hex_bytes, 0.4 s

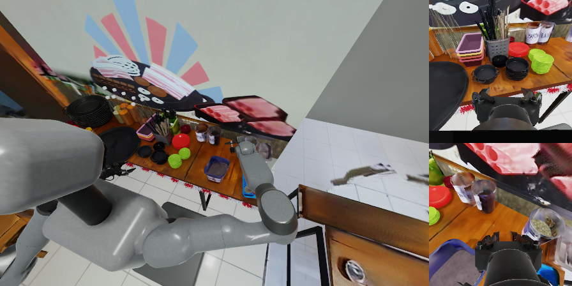R 140 826 599, -8 78 62, 97 -7 22, 30. L -580 893 499, 43 59 68, 85 0 -53, 89. Camera 1018, 0 79 62, 100 0 0

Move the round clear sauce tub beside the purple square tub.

907BFD95293484762599D800800800800800800000
